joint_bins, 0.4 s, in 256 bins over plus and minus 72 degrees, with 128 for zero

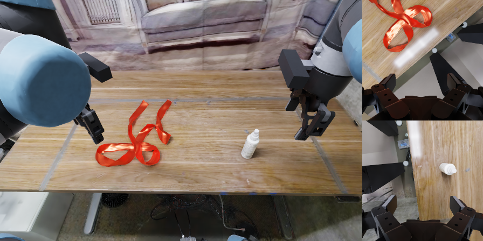R joints -205 -115 115 -90 -89 -107, 340 -253 310, 1 1 -100, 99 -13 1, 85. L joints -205 -115 116 -89 -90 17, 329 242 298, -3 2 -100, -67 -75 1, 85. Camera 37 10 654, 67 1 -74, 1 -100 -1

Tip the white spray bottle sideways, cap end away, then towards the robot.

125 137 126 129 133 118 255 128 128 128 128 128 128 255
